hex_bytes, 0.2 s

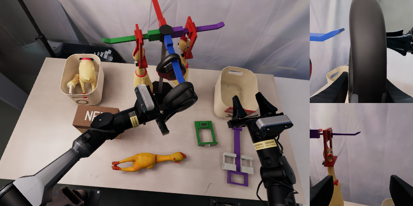R 297 491 260, -16 -6 99, 99 -1 16, 68. L 78 501 252, 93 0 36, 36 1 -93, 36. Camera 902, 2 90 44, 100 -2 0

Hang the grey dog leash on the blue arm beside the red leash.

8008008008008008005057F375C8097D07FB7E5FFF
